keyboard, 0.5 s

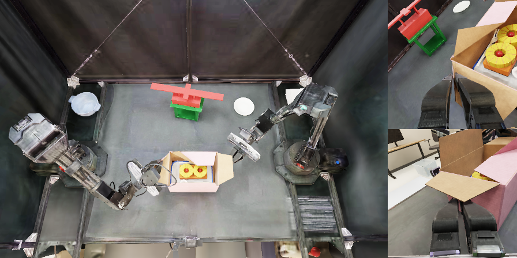R 147 931 276, -69 9 -72, -70 17 69, 0. L -120 896 274, 53 39 75, 64 40 -66, 2. Camera 1033, 1 91 42, 100 -1 0

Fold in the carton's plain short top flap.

R> a27 r46 s4 i14 q1 l7 L> x2
